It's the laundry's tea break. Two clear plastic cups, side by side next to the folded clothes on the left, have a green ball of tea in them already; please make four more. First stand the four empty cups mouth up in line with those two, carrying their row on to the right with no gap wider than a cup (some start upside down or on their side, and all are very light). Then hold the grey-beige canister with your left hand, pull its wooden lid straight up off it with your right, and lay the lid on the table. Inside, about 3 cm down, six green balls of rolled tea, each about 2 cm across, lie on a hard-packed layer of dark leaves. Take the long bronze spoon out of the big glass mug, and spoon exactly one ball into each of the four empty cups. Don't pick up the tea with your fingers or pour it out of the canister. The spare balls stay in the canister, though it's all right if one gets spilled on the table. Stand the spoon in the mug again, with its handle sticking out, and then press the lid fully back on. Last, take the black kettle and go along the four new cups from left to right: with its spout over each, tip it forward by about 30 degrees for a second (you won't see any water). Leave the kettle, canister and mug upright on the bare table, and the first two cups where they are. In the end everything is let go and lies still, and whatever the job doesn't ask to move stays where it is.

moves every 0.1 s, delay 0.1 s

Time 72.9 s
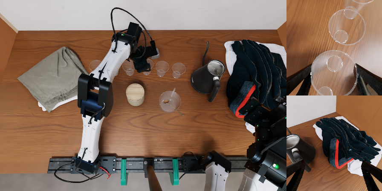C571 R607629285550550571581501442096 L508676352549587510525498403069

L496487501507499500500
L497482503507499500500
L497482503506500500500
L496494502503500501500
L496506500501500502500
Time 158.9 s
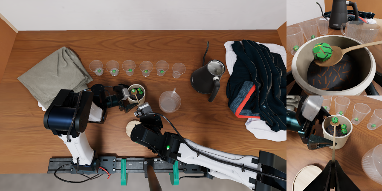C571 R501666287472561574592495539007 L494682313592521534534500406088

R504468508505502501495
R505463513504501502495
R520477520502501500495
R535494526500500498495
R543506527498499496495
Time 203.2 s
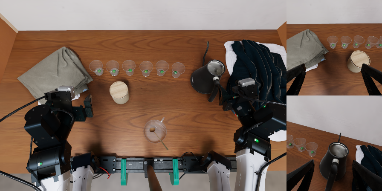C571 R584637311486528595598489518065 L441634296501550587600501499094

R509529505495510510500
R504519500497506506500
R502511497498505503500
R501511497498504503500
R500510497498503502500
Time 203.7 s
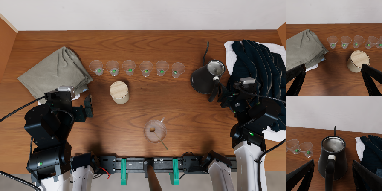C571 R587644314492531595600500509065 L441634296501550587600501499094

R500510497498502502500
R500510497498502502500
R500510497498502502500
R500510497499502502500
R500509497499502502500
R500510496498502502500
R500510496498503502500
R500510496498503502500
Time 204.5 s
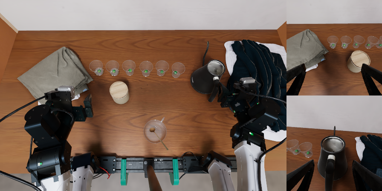C571 R587644314492531595600500508065 L441634296501550587600501499094

R500510496498502502500
R500510496498502502500
R500510496
R500510496498502501500
R500510496498502501500
R500510496498502501500
R500510496498502502500
R500510496498502502500
R500508497
R500507497
R500507497
R500507497
R499517499498503502482
R498527501497503503482
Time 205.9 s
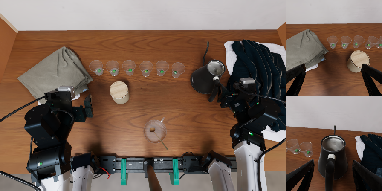C571 R587645314492532595600501508060 L441634296501550587600501499094

R498531510497502502491
R499530517
R500527518499501501500
R500524515
R500521511
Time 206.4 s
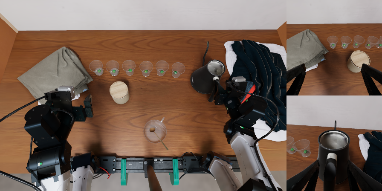C571 R586655320492532595600501508047 L441634296501550587600501499094

R499517510499501501500
R500511505
R500508501
R500504499499501500460
R500503499500501500460
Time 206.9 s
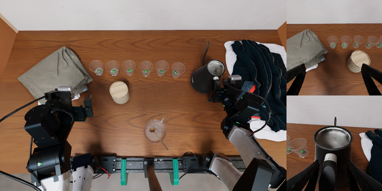C571 R586659324491532594600502509036 L441634296501550587600501499094

R501503499500501500476
R501503498500501500478
R501503499500501500478
R501503498500501500478
R501503498
R501503499
R501503498
R501503498
R501503499
R501503499
R501503498
R501503498
R501503498
R501503498
R501503498
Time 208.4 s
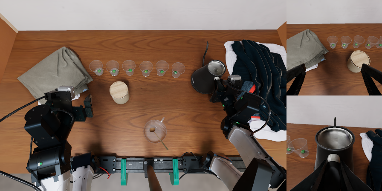C571 R586659324491532594600502509023 L441634296501550587600501499094

R501503499
R501503499
R501503499
R501503499
R501503499
R501503499
R501503499
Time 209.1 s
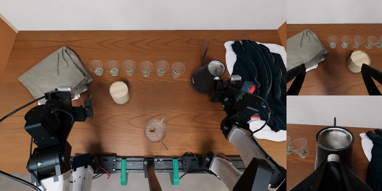C571 R586659323491531595600502509023 L441634296501550587600501499094

R501503499
R501503499
R500503499
R500503499
R500503499
R500503499
R500503499
R500493502502500499490
R501484505505500498490
R502462508509499496490
R502441511514499494490
R502431511514499494490
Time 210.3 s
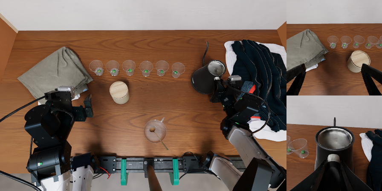C571 R586659323492532594600502508023 L441634296501550587600501499094

R502422511515499494490
R500409510517498494490
R499396509519497493490
R491384507521495493490
R483376504522493493490
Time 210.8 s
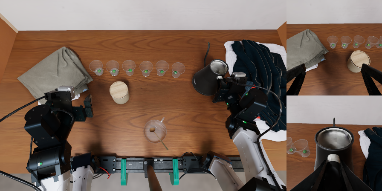C571 R586652322493538592600504506023 L441634296501550587600501499094

R466386499521489493490
R452400494520485494490
R443414490519483495490
R441422487517482497490
R442426487517483498490
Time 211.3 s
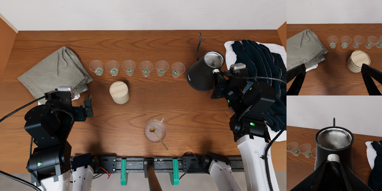C571 R572636320481537591598502520023 L441634296501550587600501499094

R443425486518484499490
R443428486519485500490
R444433486518485502490
R446452488514486503490
R447469489510487504490
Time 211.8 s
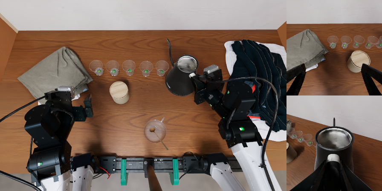C571 R548633314461539583590500543023 L441634296501550587600501499094

R447475490510488505490
R448480491509488505490
R451471494509489506490
R452458497510490507490
R463458505505493503490
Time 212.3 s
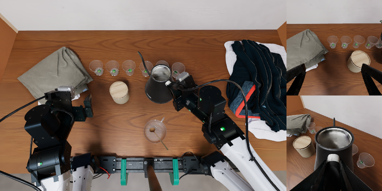C571 R526640309446542572580500560023 L441634296501550587600501499094

R472460510500496498490
R479452517499499496490
R481445522500500496490
R480436524500499496490
R479432525500499496490
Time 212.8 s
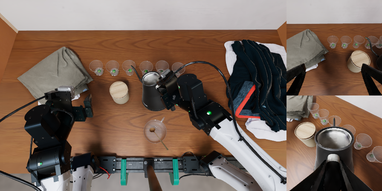C571 R518646309453567557577501563023 L441634296501550587600501499094

R479434523502499498490
R480439520504499501490
R485446515507499504490
R489453510509499506490
R491457507510498507490
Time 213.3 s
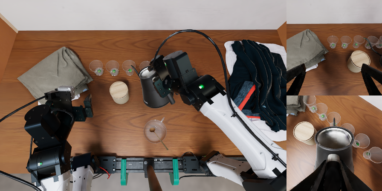C571 R514640315462579548578499563023 L441634296501550587600501499094

R491458505509498507490
R491459505509498507490
R491459505509498507490
R491458506510498507490
R491459506510498507490
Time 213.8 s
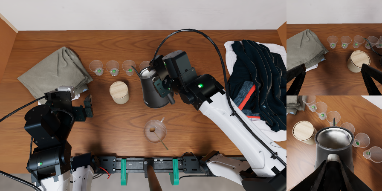C571 R515641315462580547578499563023 L441634296501550587600501499094

R491458506510498507490
R491458506510499507490
R491458506510499507490
R491458506510499507490
R491458506510498508490
R490458505509498508490
R491461505509498507490
R492463504509499507490
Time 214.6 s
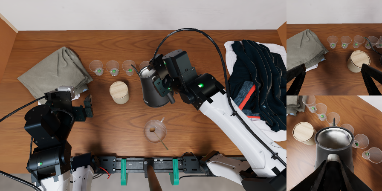C571 R514639315462579548578499563023 L441634296501550587600501499094

R493465504508499506490
R493465503508498507490
R493465504508499507490
R493465504508499507490
R494467499510498509490
R495469494511497512490
R499471492515498517490
R505474489517499519490
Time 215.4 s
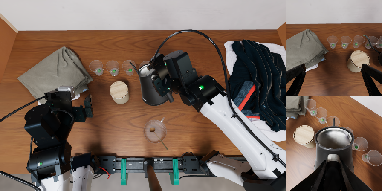C571 R514639316459575552577498563023 L441634296501550587600501499094

R506476488518499521490
R506478488519499521490
R508480488520499521490
R508482487520498521490
R517482488519497518490
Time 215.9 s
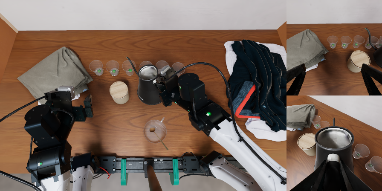C571 R516641311445552566577500564023 L441634296501550587600501499094

R524481488518497515490
R536479490514497510490
R542476491511495506490
R539460495511493503490
R531448496513491502490
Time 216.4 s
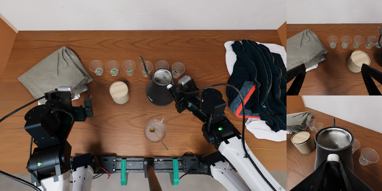C571 R533647309445542572580503560023 L441634296501550587600501499094

R509445501507489498490
R492438508504488495490
R481434516503489494490
R481438519501493492490
R480444519499495491490
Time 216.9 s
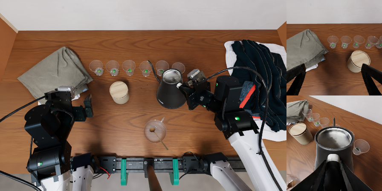C571 R539642310447558562578505562023 L441634296501550587600501499094

R482448521498497491490
R486451521500498493490
R488454519502499495490
R491460513506499499490
R493465509508499502490
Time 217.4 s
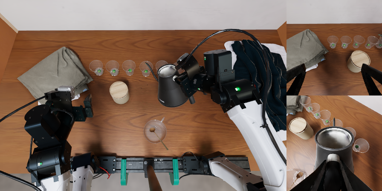C571 R535636315456576549577503564023 L441634296501550587600501499094

R494468505508498503490
R493469504508498504490
R493469504508498504490
R492469504508497505490
R492469504508497505490
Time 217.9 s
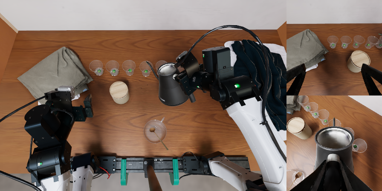C571 R535635316458577549578502563023 L441634296501550587600501499094

R492468504508497505490
R492468504509497505490
R492468503509497505490
R493468503508497505490
R492468503508497505490
R492468503509497505490
R492468503509497505490
R492468503508497505490
R492468503508497505490
R496473499510497507490
R499477495512497510490
R502484490517497514490
R505488483519496516490
R506490481520496518490
R505490481521496519490
R503489482522495519490
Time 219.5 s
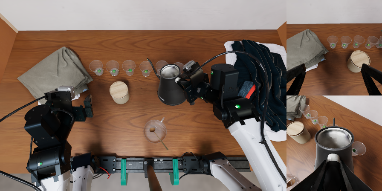C571 R538640313451561562578500562023 L441634296501550587600501499094

R502488481521494519490
R510486480518498516490
R519483478514502513490
R526469482512507507490
R529454489512510502490
